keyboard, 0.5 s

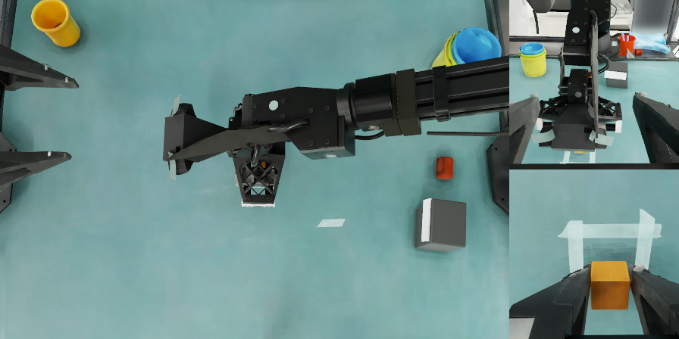R 12 634 148, 1 100 0, 1 0 100, 24. L -179 375 131, 100 7 1, 1 -4 -100, 67. Camera 668, 1 98 21, 100 -1 0

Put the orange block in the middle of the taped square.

R> a4 f12 w1 x24
